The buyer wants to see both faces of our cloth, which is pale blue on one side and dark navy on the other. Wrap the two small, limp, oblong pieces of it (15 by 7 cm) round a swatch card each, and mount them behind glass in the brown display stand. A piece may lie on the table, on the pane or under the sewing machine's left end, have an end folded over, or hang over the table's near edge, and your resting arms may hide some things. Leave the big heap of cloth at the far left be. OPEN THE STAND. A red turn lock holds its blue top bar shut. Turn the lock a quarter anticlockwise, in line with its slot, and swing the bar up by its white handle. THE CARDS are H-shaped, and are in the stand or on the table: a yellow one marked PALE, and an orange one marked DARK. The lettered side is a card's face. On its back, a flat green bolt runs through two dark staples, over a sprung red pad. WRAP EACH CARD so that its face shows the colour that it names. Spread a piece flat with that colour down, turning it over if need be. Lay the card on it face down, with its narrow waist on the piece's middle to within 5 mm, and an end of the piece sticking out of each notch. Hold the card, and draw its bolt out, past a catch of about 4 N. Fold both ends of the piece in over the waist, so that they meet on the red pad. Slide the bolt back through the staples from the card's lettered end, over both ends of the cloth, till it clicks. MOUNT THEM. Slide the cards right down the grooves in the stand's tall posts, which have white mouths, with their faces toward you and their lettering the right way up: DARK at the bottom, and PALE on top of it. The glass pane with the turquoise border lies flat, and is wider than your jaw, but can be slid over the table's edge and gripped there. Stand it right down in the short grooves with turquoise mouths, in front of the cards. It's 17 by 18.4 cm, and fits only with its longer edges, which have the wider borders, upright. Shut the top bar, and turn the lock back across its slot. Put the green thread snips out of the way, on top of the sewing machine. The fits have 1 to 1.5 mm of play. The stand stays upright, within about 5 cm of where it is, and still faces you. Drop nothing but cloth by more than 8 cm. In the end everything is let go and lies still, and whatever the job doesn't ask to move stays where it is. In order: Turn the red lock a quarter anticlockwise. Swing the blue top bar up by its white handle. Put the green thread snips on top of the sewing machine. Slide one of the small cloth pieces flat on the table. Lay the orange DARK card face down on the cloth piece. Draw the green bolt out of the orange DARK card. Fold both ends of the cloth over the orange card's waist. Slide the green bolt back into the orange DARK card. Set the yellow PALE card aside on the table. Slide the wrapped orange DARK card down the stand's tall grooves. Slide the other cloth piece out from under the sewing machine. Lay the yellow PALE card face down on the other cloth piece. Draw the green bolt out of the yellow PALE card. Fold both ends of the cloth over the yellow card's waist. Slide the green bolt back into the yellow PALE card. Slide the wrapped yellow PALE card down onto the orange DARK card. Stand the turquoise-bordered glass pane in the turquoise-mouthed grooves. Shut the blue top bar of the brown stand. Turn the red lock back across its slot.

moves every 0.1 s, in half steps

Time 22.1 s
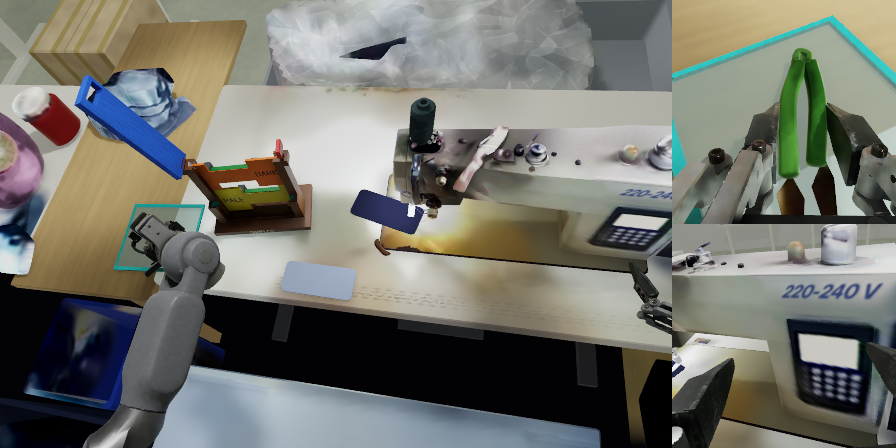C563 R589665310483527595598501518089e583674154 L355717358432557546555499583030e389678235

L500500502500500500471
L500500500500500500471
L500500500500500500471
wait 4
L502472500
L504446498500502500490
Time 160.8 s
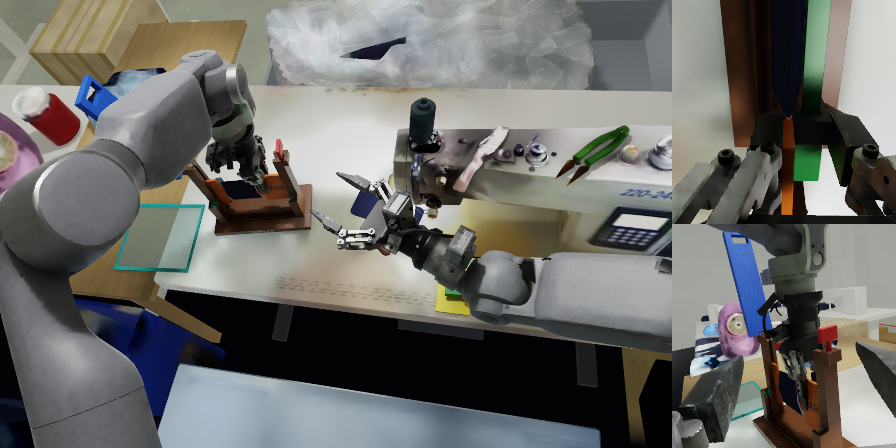C563 R468657343416490554554500584077e605620272 L430699371499600498497502600025e419582292

L500514500
L500512500
L500512500
L500514500
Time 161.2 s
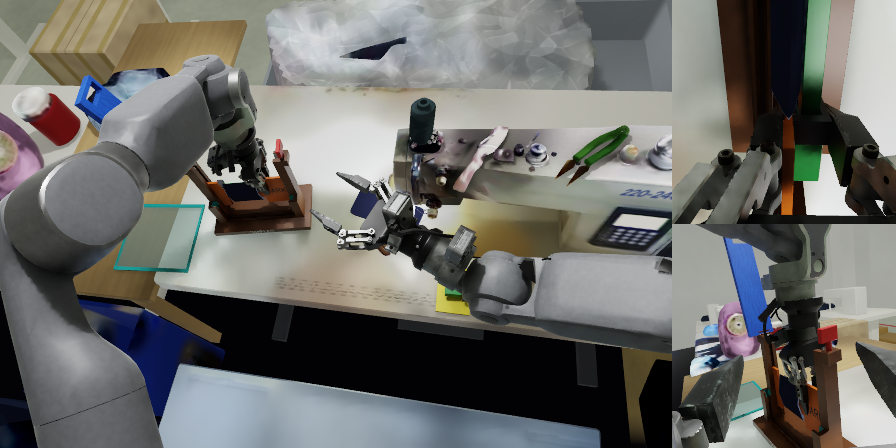C563 R468657343416490554554500584077e605620272 L430701371499600498497502600025e419583293

L502512500
L502512500
L502514500e492510501
L502512500e492510501
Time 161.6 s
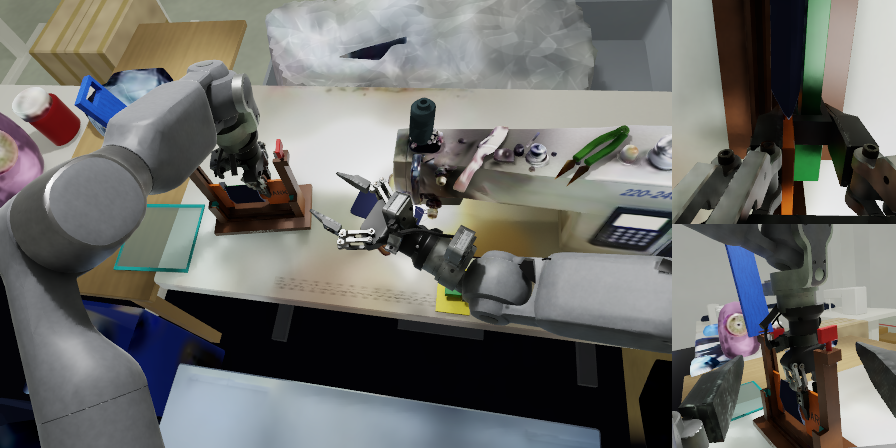C563 R468657343416490554554500584077e605620272 L430704371499600498497502600025e419585293

L502512500
L500514500
L500512500
L500512500
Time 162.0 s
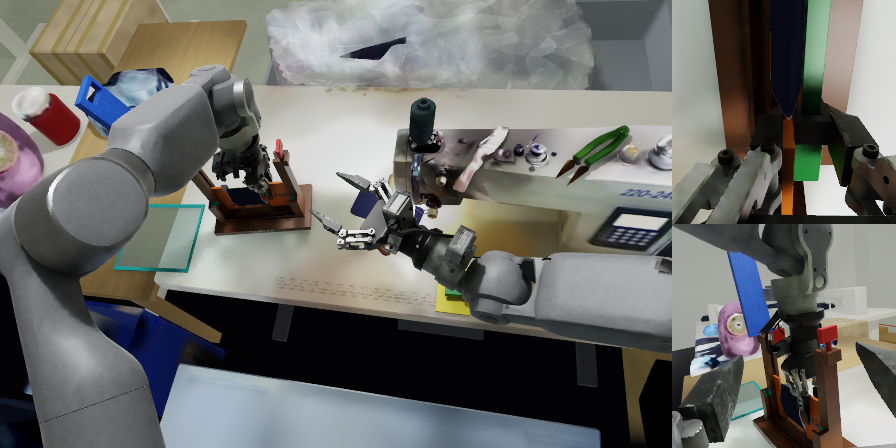C563 R468657343416490554554500584077e605620272 L430706371499600498497502600025e418587294

L500514500
L500512500
L500506500
hold
